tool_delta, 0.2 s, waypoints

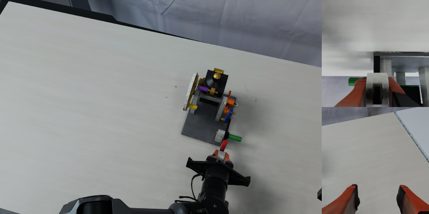R 388 615 97, 44 63 64, 82 0 -57, 45. L 165 834 238, 26 61 75, -95 1 32, 20. Camera 895, 0 91 42, 100 0 0

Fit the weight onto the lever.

R500500500500500500499 L509500502500503500497
